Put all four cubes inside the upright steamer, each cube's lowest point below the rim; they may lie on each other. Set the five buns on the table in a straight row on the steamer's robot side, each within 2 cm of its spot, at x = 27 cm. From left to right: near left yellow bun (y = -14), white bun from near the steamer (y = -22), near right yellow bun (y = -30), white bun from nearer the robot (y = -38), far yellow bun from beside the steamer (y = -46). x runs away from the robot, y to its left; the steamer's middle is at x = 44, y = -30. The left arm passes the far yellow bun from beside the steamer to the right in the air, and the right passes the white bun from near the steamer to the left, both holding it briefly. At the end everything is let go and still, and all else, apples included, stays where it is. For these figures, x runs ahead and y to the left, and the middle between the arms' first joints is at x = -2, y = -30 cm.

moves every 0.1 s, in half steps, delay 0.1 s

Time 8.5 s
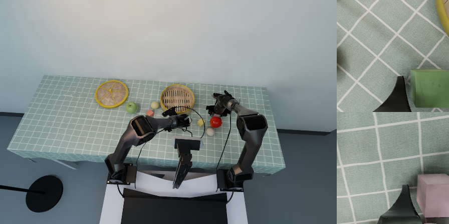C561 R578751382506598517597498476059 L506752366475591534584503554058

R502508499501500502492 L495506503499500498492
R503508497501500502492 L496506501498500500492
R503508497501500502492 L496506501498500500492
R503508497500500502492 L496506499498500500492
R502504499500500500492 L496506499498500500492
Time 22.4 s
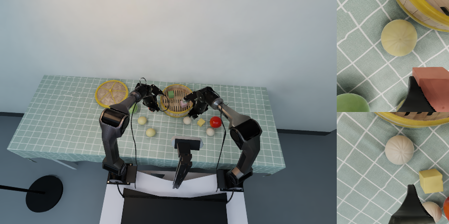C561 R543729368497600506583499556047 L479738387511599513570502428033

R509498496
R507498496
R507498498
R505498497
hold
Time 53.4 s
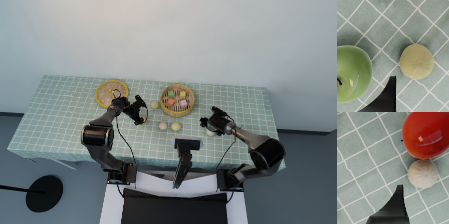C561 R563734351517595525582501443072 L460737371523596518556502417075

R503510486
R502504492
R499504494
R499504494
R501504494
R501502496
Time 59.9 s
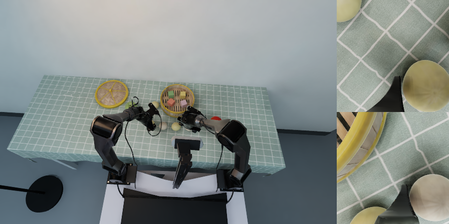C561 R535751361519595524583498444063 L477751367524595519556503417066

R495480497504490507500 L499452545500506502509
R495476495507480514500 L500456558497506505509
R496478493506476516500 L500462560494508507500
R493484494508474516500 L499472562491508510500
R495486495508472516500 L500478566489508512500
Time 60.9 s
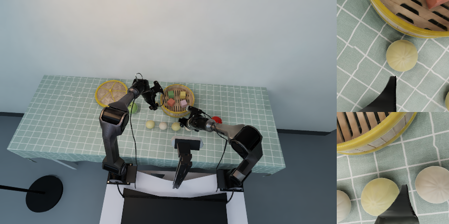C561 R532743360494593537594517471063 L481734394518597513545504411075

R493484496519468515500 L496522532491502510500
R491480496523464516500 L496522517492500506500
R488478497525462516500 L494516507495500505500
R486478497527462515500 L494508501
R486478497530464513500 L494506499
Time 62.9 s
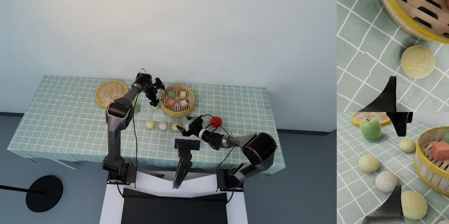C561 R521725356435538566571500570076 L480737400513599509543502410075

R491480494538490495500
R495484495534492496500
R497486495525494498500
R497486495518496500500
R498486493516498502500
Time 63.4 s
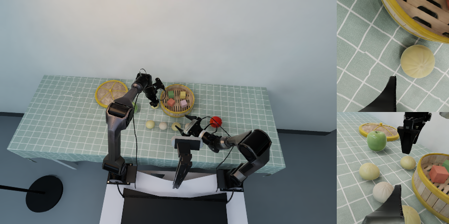C561 R519721356430525567565482574076 L480737400513599508543502410075

R499494494510498500500
R503500497
R506504499
R506504499
R507504498
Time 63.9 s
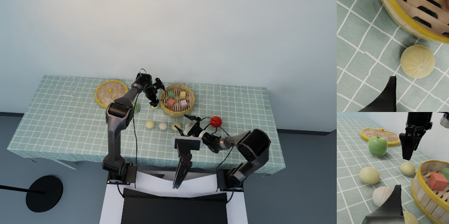C561 R518719355429520567563477574076 L480737400513599508543502410075

R505504497
R504502499
hold
hold
hold
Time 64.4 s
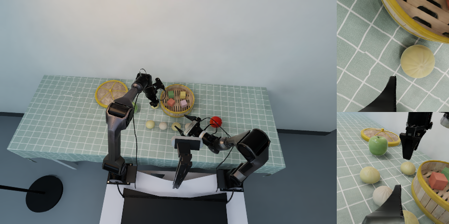C561 R518720355429520567563477574076 L480737400513599508543502410075

L502514500500498500500
L503528503500494500500
L509554504500490500500
L515574508500488498500
L512564509502492499500
L515554508
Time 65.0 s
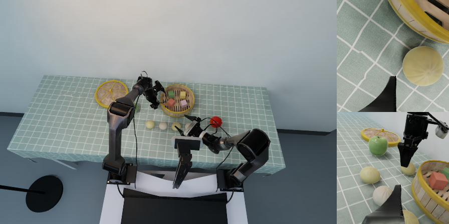C561 R518720355429520567563477574076 L480746400512599507548501413075

L517544508
L517534508
L513524505
L512512503502500499495
L512504503502500499495
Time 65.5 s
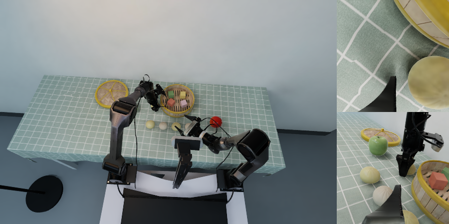C561 R518720355429520567563477574076 L480754401512599508549501413074

L512502503500500498492
L510502502500500498492
L510502502502502499492
L510500502502502499492
L507498504502500499492
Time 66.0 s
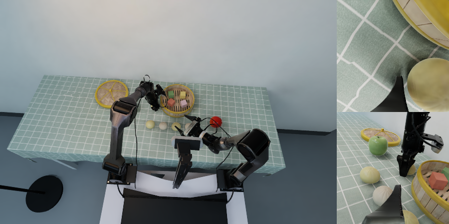C561 R518720355429520567563477574076 L481754401512599508549501413060

L504500501500500498492
L502486500500500498492
L502474499500500498492
L500432490500500500492
L501388486500500498492
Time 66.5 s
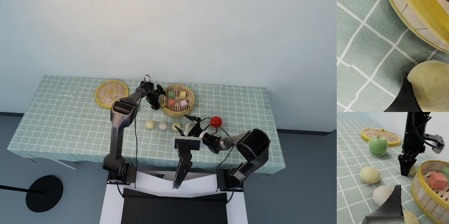C561 R518720355429520567563477574076 L482753400512599508549502413046

L508364475506490493492
L514360466512480486492
L529396449508476485495
L542434436500476484495
L550458428496478485506
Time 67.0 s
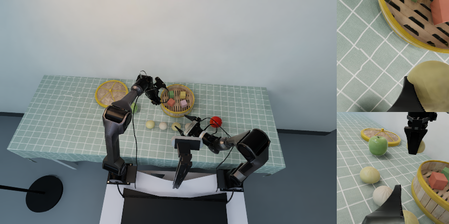C561 R518720355429520567563477574076 L485730395517597515557502418044

L535476451497486489500
L538484454494486490500
L545490449492486490500
L554494437488484489500
L542492453492488490500
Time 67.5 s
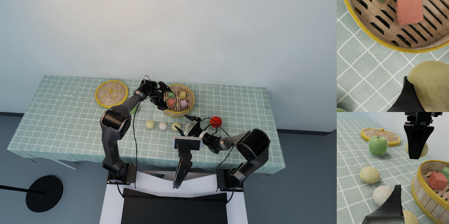C561 R518720355429520567563477574076 L494728383522597511565494424044

L539492456494488490500
L537492458494488492500
L539492456494488492500
L535492459494490492500
L528492468496492493500
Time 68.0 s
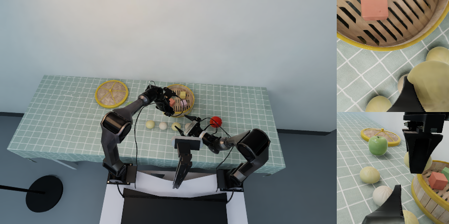C561 R518720355429520567563477574076 L502728373525597507570487430044

L520492478498494493500
L514490483499496496500
L514488485
L514486485
L512486484501500496500
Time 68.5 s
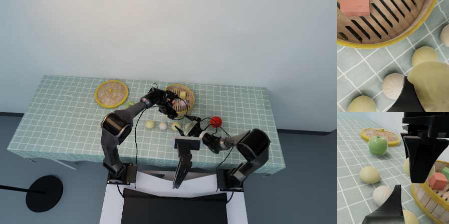C561 R518720355429520567563477574076 L507728369527596505572483432044

L510488484
L510488486
L509488488
L506490493
L503490497
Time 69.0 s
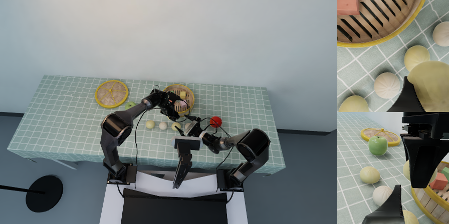C561 R518720355429520567563477574076 L509728366528596505571483432044

L500490498
L500490498
L500492500
L498492500
L500492500
L500496500
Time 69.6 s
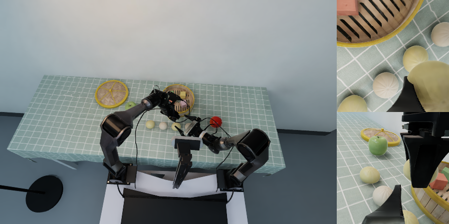C561 R518720355429520567563477574076 L509727366528596505571483432044

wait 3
R490502508
R479504518
R464506530501500502500
R455506534
R455504532
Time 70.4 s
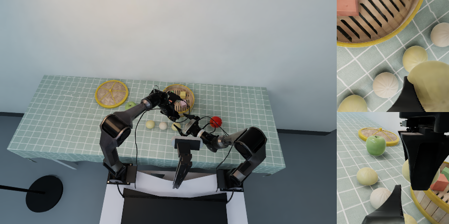C561 R516721358430520568564478573076 L509726366529596506571483432044

R460502527501496502500
R471500518
R474502514
R475504510
R475504510
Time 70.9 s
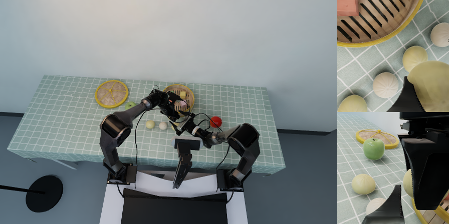C561 R511722363430519568565477573076 L509726366529596506571483432044

R475504508
R475502508
R480500505
R480500505
R481502504
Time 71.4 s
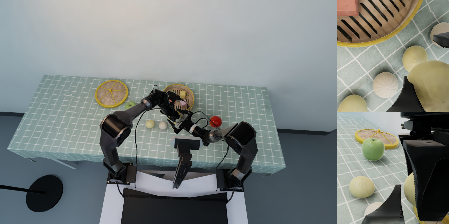C561 R508723366429519568565477573076 L509726366529596506571483432044

R483500502500498500495
R485500501500498500495
R488498499500498500492
R490498500500498502492
R490498500500498502492
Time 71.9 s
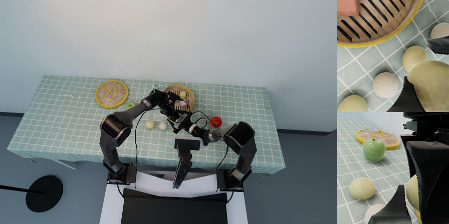C561 R507723366429519568564477573068 L509726366529596506571483432044

R490498500500498502492
R492498498500498500492
R494498499500498500492
R496500499500498500492
R498500500500500500492
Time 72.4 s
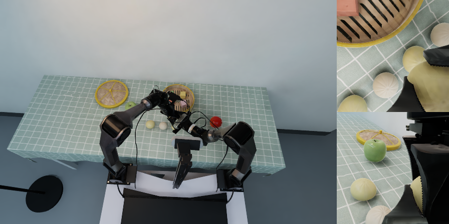C561 R506723366429519568564477574053 L509726366529596506571483432044

R500500500500500500492
R500500500500500500492
R500500500500500500492
R500500500500500500492
R500500500500500500495
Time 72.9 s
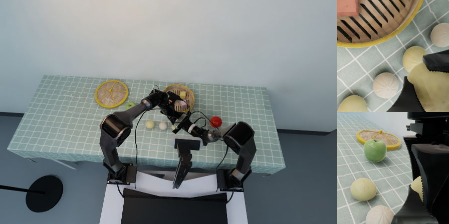C561 R506723366429519568564477574045 L509726366529596506571483432044

R500500500500500500495
R500500500500500500506
hold
hold
hold
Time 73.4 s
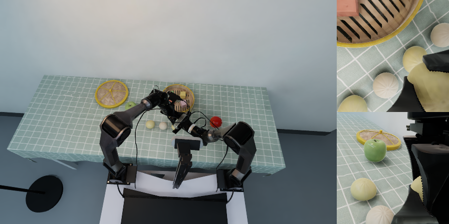C561 R506723366429519568564477574045 L509726366529596506571483432044

L500498500498500500521
L500498500498500500521
L498498500498500500511
hold
L496490501
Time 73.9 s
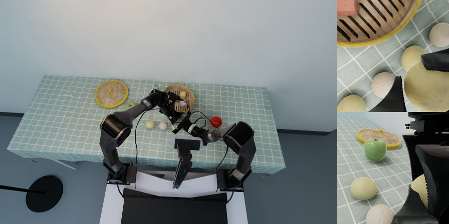C561 R506723366429519568564477574045 L509726366529596505571482432064

L494480501
L484454498502500499500
L472434497505498497500
L472434497
R510494500500504502500 L450460492510492500500
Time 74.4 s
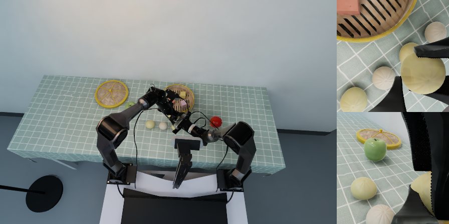C561 R506723366429519568564477574045 L507720365530595505571481432064

R521490499499506504500 L431486487514488503500
R527488498499508504500 L421502487515484506500
R546496497493516504500 L418514488517482506500
R561504496486522505500 L416522490519480507500
R567510496484524506500 L420526491519482505500
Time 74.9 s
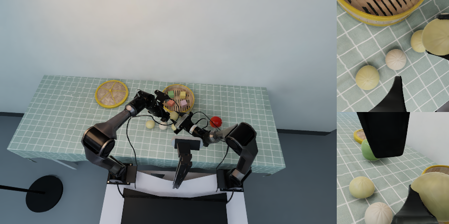C561 R510723365432520570567480571045 L494715361529594516577487438064

R569518496482528506500 L420528491519482505500
R571524497482530506500 L418528490519482505500
R568524498483528504500 L422526489519482505500
R569524496483528504500 L420526489519480505500
R569526494482528506500 L418526488522480503500
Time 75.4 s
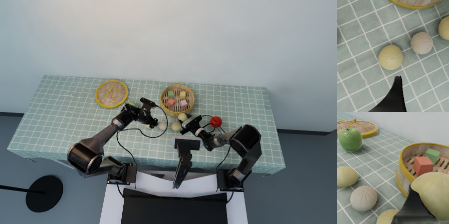C561 R522726365445527579580490559045 L477720356524592530585495447064

R565528493483526504500 L424524492520480503500
R574536493481532504500 L436520493516482502500
R581540495481536504500 L448514496514484503500
R563532495485528503500 L465510500510490502500
R565536493483530502500 L479506503505496503500
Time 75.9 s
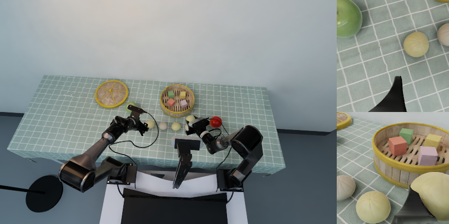C561 R535732364461535585590498543045 L464723353519589542591500459064

R570544490482532500500 L490504506
R558540489484526498500 L495502505
R562550488482528498500 L495502505
R567560487480532497500 L495502505
R554550488483526496500 L497502503
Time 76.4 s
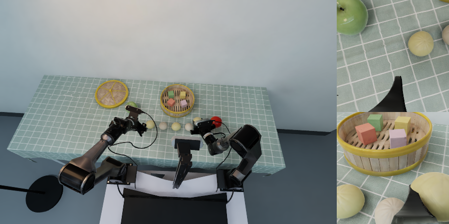C561 R546738364477542588597503524045 L463723353518588543592501461064

R546554489485520494500 L498504501
R540560489485516492500
R527554490489510493500
R518534494495506497500
R511514498500504498520
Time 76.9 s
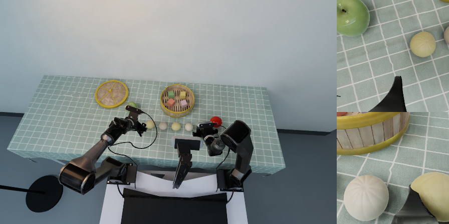C561 R552749363489552585599501512045 L462724354517588544592502460064

R508504500500502498520
R506502499500500498511
R507502498
R506492491
R510480486
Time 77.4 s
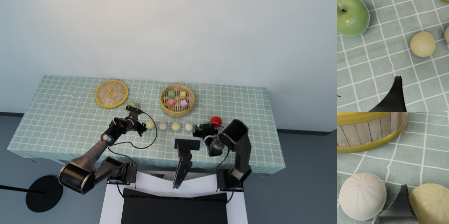C561 R553750363489551585599501512063 L462724354517588544592502460064

R513458472494498507500
R519444457487492513500
R519458457485492513500
R527462455482488506500
R534458455481484502500
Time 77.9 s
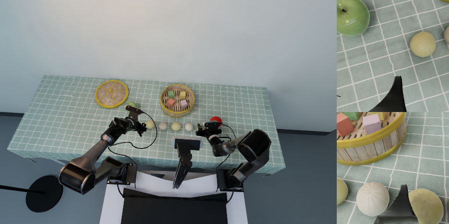C561 R555738359483552584599512512063 L462724354517588544592502460064

R541454450480482499500
R541464450482480489500
R536474455486482480500
R531480464491484477500
R525478475495486480500
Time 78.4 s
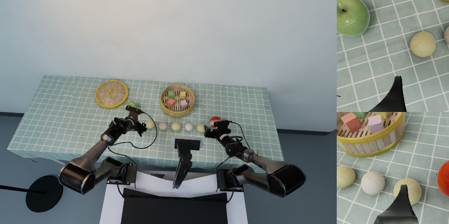C561 R562728351476559577597512521063 L462724354517588544592502460064

R519480480495490486500
R514488485495492488500
R511490488496496491500
R509490488498496491500
R509488488500496492500
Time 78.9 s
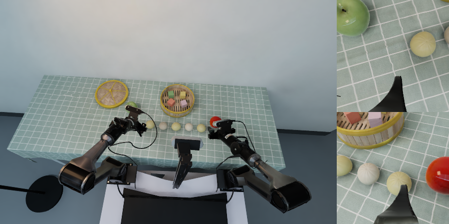C561 R565724349476562574596506526063 L462724354517588544592502460064

R509488488502498492500
R511488490502500492500
R508490492499500494500
R508496494
R505500497
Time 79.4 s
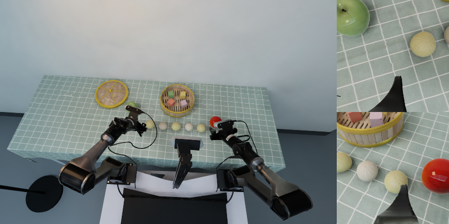C561 R566722347476562575596502529063 L462724354517588544592502460064

R503500497
hold
hold
hold
hold
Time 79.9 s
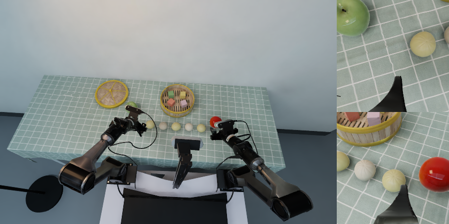C561 R567722347478563575596501528063 L462724354517588544592502460064

hold
hold
hold
hold
hold
